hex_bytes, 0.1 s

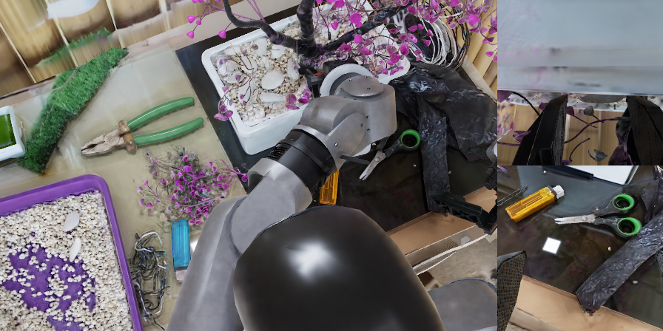R 262 655 297, -60 57 56, 70 3 72, 82. L 103 636 433, -13 66 74, -98 4 -21, 38. Camera 761, 0 90 43, 100 0 0

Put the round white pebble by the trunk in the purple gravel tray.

8008008008008008000007F88098007F87F37F9CA8
